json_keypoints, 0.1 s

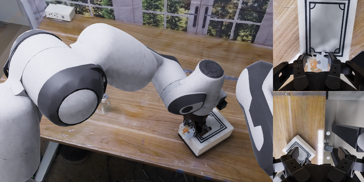R 333 -314 318, 0 -1 -100, -100 0 0, 85. L 418 -136 101, 1 1 -100, -69 -73 -1, 47. Camera -115 -61 1003, 58 14 -80, 23 -97 0
{"right": {"points": [332.9, -312.7, 437.9, 385.6, -314.1, 317.9, 280.7, -314.5, 317.8]}, "left": {"points": [416.9, -137.1, 221.2, 395.2, -160.5, 100.8, 441.0, -111.9, 101.6]}}

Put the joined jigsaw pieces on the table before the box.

{"right": {"points": [332.9, -312.8, 437.8, 385.5, -314.2, 317.9, 280.6, -314.5, 317.8]}, "left": {"points": [414.9, -137.8, 249.0, 396.3, -157.4, 128.8, 434.9, -117.3, 129.1]}}
